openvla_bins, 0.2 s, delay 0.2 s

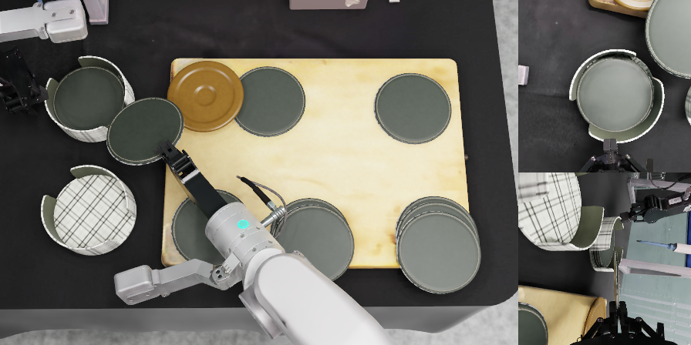R -117 -26 841, -58 -61 54, -22 -53 -82, 4. L -301 -107 905, 27 22 94, 24 93 -29, 0. Camera 873, -2 -29 -96

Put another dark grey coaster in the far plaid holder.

120 122 130 127 127 123 0 128 128 128 128 128 128 0
